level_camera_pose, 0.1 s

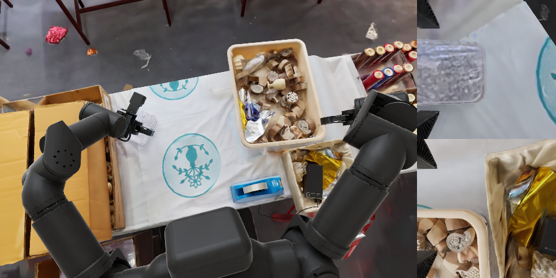R 489 991 345, -19 96 21, -98 -17 -11, 108. L -299 1083 356, 3 96 27, 91 8 -40, 108. Camera 1119, 0 96 27, 100 0 0
R622748336481596521402483489108 L425771339503596527591508460108

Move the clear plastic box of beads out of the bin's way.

L426774339504596526591507460108
